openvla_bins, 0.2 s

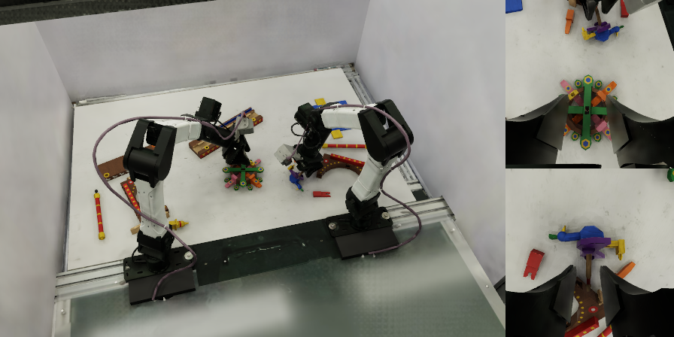R 170 5 1401, -36 69 63, -49 -71 50, 32. L -16 -44 1360, 87 28 41, 4 78 -62, 50. Camera 1148, 0 -62 -78

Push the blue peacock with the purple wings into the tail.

128 128 128 128 128 128 96 128 128 128 128 127 128 150
